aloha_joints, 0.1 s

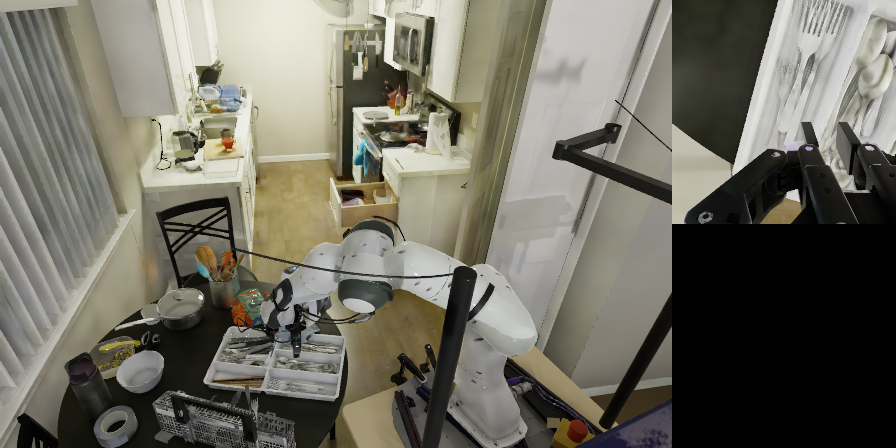R joints 72 57 -31 -105 60 143 104, 445 382 175, -8 5 -100, 97 -21 -9, 21. Camera -521 617 1291, 80 -32 -51, -37 -93 0
[1.258, 0.998, -0.546, -1.841, 1.039, 2.491, 1.810, 0.24]

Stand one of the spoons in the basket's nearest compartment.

[1.222, 1.320, -0.688, -1.410, 0.775, 2.187, 2.220, 0.24]
